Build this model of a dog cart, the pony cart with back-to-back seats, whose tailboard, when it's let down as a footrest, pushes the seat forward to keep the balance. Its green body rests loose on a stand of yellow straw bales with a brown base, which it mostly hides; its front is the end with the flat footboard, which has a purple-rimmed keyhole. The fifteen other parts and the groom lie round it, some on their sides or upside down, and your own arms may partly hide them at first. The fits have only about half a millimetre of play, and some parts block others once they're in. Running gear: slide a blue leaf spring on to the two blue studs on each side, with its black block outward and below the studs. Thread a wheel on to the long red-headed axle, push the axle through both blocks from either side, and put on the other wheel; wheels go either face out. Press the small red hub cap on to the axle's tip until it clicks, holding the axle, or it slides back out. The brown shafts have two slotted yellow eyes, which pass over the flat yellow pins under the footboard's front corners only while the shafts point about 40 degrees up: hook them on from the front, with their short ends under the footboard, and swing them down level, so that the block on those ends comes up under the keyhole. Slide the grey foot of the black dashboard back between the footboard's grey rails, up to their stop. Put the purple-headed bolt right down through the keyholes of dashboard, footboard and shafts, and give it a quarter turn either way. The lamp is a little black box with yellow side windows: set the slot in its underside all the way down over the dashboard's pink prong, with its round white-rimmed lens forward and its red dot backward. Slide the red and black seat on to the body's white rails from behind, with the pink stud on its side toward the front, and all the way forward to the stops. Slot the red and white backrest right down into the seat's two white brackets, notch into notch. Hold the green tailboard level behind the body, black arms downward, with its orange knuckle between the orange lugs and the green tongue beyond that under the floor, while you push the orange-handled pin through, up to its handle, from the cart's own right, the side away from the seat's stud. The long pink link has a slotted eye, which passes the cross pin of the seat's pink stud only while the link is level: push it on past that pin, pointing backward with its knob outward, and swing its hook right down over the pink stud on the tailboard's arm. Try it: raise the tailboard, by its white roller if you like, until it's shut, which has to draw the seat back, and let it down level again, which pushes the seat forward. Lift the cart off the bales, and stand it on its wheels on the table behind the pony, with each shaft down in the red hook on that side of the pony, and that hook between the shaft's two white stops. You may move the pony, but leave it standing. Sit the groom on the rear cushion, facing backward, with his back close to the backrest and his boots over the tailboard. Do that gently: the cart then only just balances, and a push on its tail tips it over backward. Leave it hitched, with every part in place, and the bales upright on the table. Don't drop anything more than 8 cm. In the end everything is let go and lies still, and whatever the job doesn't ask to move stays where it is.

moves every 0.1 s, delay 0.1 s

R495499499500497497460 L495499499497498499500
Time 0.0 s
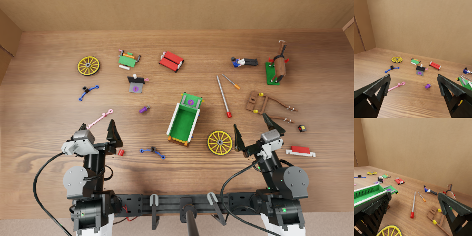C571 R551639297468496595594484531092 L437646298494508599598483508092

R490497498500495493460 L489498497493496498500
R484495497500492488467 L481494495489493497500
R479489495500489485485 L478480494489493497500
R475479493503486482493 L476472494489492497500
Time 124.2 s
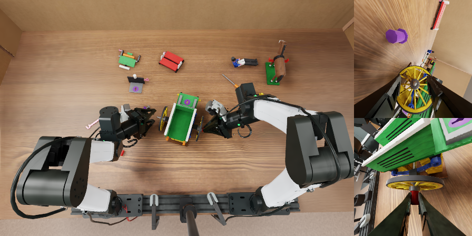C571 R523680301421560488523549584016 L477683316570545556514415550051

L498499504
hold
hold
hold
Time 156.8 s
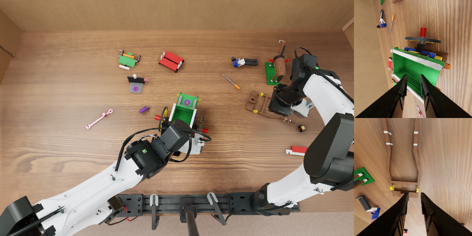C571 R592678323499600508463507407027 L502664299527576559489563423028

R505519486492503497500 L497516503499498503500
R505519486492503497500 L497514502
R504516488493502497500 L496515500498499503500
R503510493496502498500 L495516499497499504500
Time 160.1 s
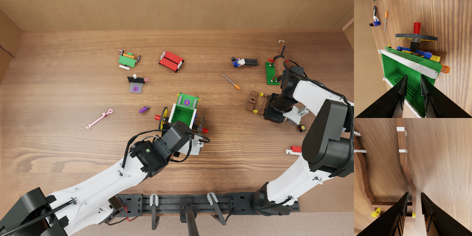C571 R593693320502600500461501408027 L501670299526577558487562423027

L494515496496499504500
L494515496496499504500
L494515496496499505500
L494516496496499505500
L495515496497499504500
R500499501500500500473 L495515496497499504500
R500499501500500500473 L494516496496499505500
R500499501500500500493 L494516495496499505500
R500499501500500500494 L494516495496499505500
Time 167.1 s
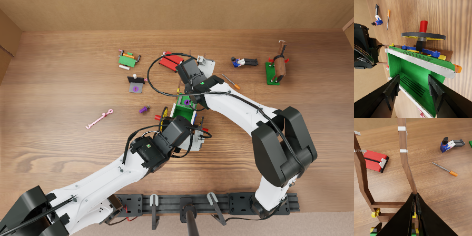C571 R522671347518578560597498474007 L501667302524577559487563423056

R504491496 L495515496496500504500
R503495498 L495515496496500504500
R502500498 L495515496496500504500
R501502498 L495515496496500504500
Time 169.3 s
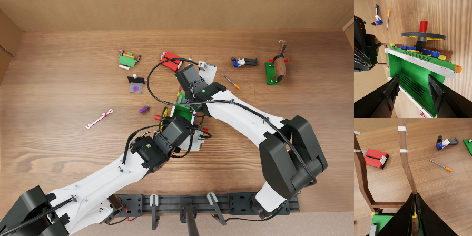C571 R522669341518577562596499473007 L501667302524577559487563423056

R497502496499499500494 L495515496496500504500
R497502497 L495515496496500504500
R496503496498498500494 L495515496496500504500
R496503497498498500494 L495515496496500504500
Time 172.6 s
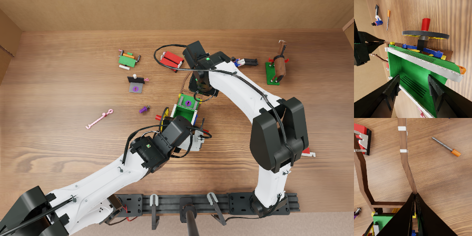C571 R524674341510597524596497471006 L501667302524577559486563423056

R497513506485497508494 L495515496496499504500
R497513505485498508494 L495515496496499504500
R497513504485498507494 L495515496496499504500
R498513503487498506494 L495515496496500504500
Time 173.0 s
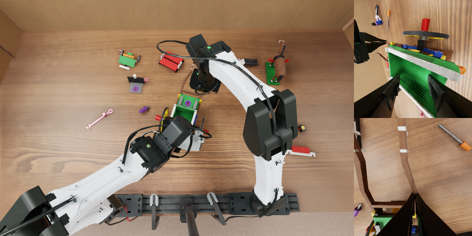C571 R524676342505599509596497471006 L501667302524577559486563423056

R498513503489498506494 L495515496496499504500
R498511503492498505494 L495515496496499504500
R498510503495499504494 L495515496496499504500
R499509503496499503494 L495515496496499504500
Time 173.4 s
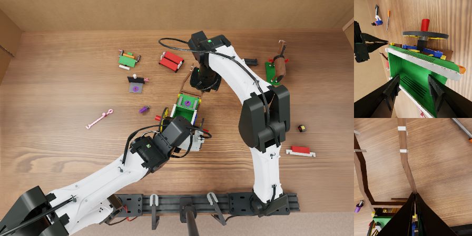C571 R524678342502600500596498472006 L501667302524577559486563423056

R500508502497499502494 L495515496496499504500
R500508502497499502494 L495515496496500504500
R501508502497499502494 L495515496496500504500
R502507502497500501494 L495515496496499504500
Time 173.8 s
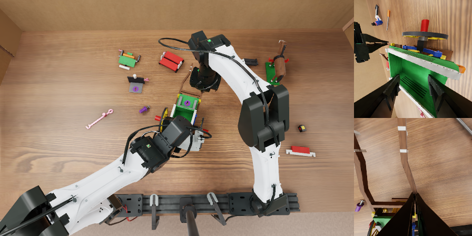C571 R523678342501600499596499473007 L501667302524577559486562423056

R502506501 L495515496496499504500
R502505501 L495515496496499504500
R502504501 L495515496496499504500
R502504501 L495515496496499504500
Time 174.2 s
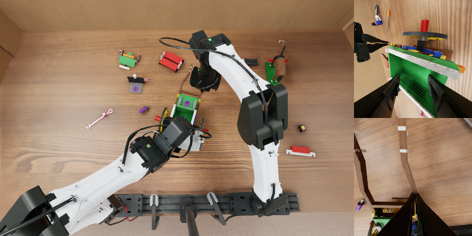C571 R523679342499600497596500474006 L501667302524577558486562423056

R502504501 L495515496496499504500
R502504500 L495515496496499504500
R502504500 L495515496496499504500
R502503500 L495515496496499504500
R502503500 L495515496496499504500
R502503500 L495515496496499504500
R501501500500500500494 L495515496496499504500
R500500500 L495515496496499504500
R500500500500500500530 L495515496496499504500
R500500500500500500530 L495515496496499504500
R500499502501500500520 L495515496496499504500
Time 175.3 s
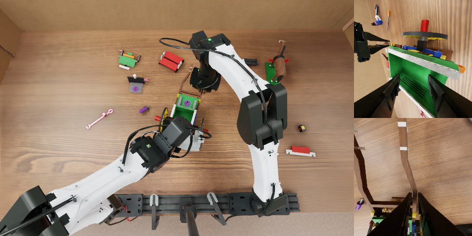C571 R523680341498600495597500474026 L501667302524577558486562423056

R502493504503500499500 L495515496496499504500
R502492505504501499500 L495515496496499504500
R502492505504501499500 L495515496496499504500
R502492504503501499500 L495515496496499504500
R502492503 L495515496496499504500
R502491503 L495515496496499504500
R501489504503501500500 L495515496496499504500
R501485504 L495515496496499504500
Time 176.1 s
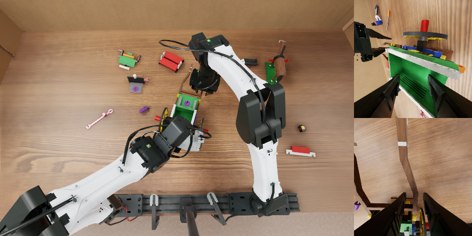C571 R522681341498600493597500475036 L501667302524577558486562423056

R501481504503500500500 L495515496496499504500
R500475505504501500500 L496515496496499504500
R500471506504501500500 L495515496496499504500
R500475507504500501500 L495515496496499503500
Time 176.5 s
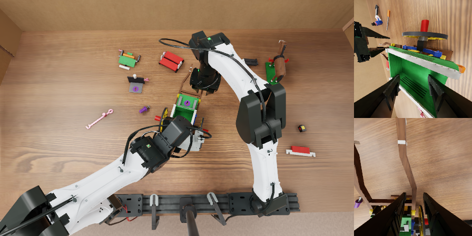C571 R523678340499600492597499475036 L501667302524577558486562423056

R499482508505501501500 L495515496496499503500
R500489505504501500500 L495515496496499504500
R501490504503500500500 L495515496496499504500
R501490504 L495515496496499504500
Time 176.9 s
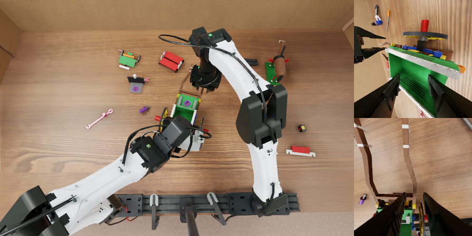C571 R523675341499600493597500475036 L501667302524577558486562423056

R500490504503501500500 L495515496496499504500
R500491504 L495515496496499504500
R500492502 L495515496496499504500
R500493501 L495515496496499504500
R500495501 L495515496496499504500
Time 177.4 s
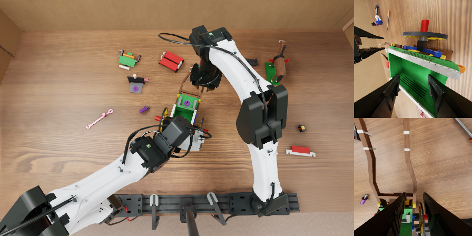C571 R523674342499600495597500475036 L501667302524577558486562423056

R500498501 L495515496496499504500
L495515496496499504500
L495515496496499504500
L495515496496499504500
R500489500500499501500 L495515496496499504500
R499478501 L495515496496499504500
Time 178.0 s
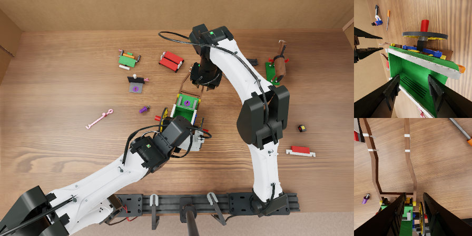C571 R523672342499600496597500474036 L501667302524577558486562423056

R491471505504494503500 L495515496496499504500
R483473508508489505500 L495515496496499504500
R479487506509483507487 L495515496496499504500
R475493504510479508487 L495515496496499504500
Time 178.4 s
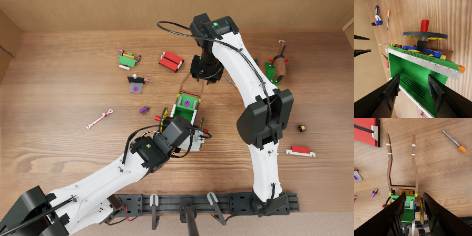C571 R521662344496600502597504477033 L501667302524577558486562423056

R475500502510477508494 L495515496496499504500
R477509497507476507500 L495515496496499504500
R477516495505476507500 L495515496496499504500
R477519494505475507500 L495515496496499504500
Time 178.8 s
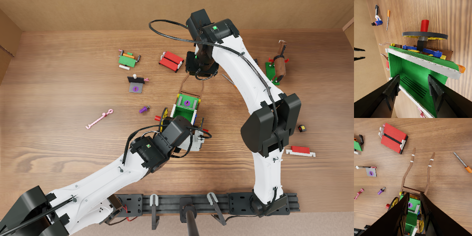C571 R514658349486597518599514498024 L501667302524577558486562423056

R476518494506475507500 L495515496496499504500
R476517493506475507500 L495515496496499503500
R476516492507474507500 L495515496496499503500
R476516492507474508500 L495515496496499504500
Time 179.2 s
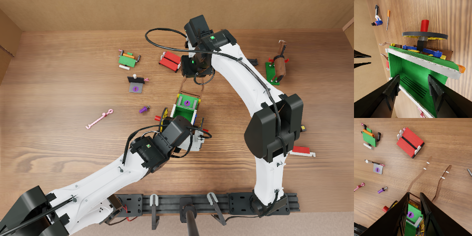C571 R507661351475593526596520520024 L501667302524577558486562423056

R477516492507474508500 L495515496496500504500
R477516492507474508500 L495515496496499504500
R478517492507474507500 L495515496496499504500
R479516493508474507500 L495515496496499504500
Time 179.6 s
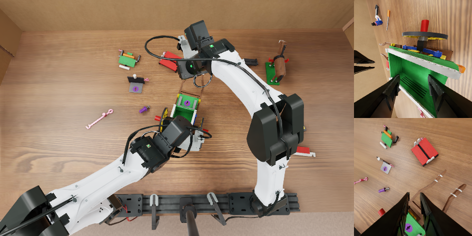C571 R501663353462587531587523543024 L501667302524577558486562423056

R479516493508474508500 L495515496496499504500
R479516492508474508500 L495515496496499504500
R480518492508474508500 L495515496496499504500
R480520492508474507500 L495515496496500504500
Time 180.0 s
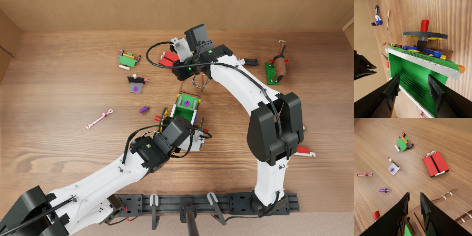C571 R494662355448578534574522564024 L501667302524577558486562423056

R480524491507474507500 L495515496496500504500
R481528492506474507500 L495515496496499504500
R482535492505474506500 L495515496496499504500
R483541493504475506500 L495515496496499504500
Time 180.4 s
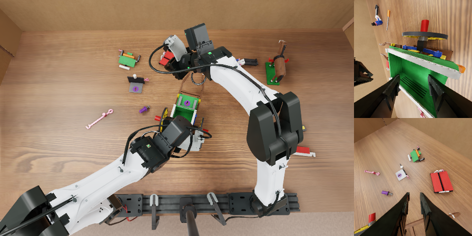C571 R488658356436569533558516580024 L501667302524577558486562423056

R482539495505475506500 L495515496496499504500
R481533497507475507500 L495515496496499504500
R476527499509474509500 L495515496496499504500
R473524500510474510500 L495515496496499504500
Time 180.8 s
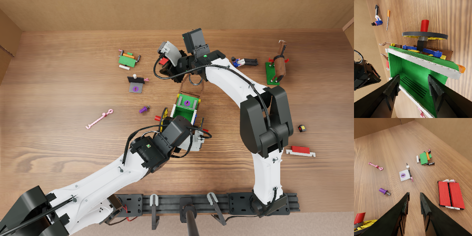C571 R482664355425562523537510592024 L501667302524577558486562423056

R470528498509476509500 L495515496496499504500
R471532496506480507500 L495515496496499504500
R474534495504483506500 L495515496496499504500
R475532493502485505500 L495515496496499504500
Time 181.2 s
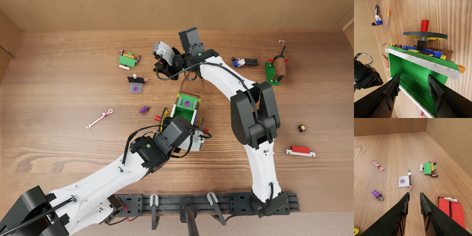C571 R475667358417554516520501598024 L501667302524577558486562423056

R477531491500488503500 L495515496496499504500
R481530490498491502500 L495515496496499504500
R485530491497493502500 L495515496496499504500
R487531491497494502500 L495515496496499504500
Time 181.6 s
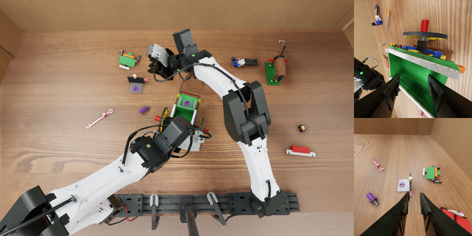C571 R470669359415551513513497599024 L501667302524577558486562423056

R488532492496494501500 L495515496496499504500
R488533491495494501500 L495515496496499504500
R487532490495495501500 L495515496496499504500
R490532489495495500500 L495515496496499504500
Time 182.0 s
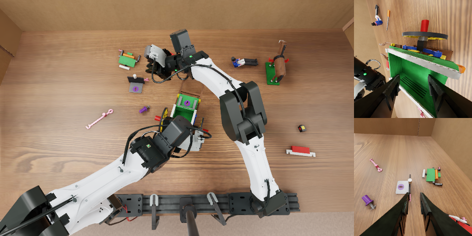C571 R468670359414550512512495599024 L501667302524577558486562423056

R492529490495495500500 L495515496496499504500
R494528491495496500500 L496515496496499503500
R495528491495496500500 L495514496496499503500
R496529491495496500500 L495515496496499504500
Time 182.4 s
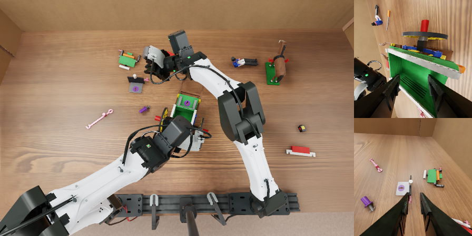C571 R466671359414550512511495599024 L501667302524577558486562423056

R496529491495496500500 L495515496496499504500
R496525492495496500500 L495515496496499504500
R497516493497497501500 L495515496496499504500
R498503496 L495515496496499504500
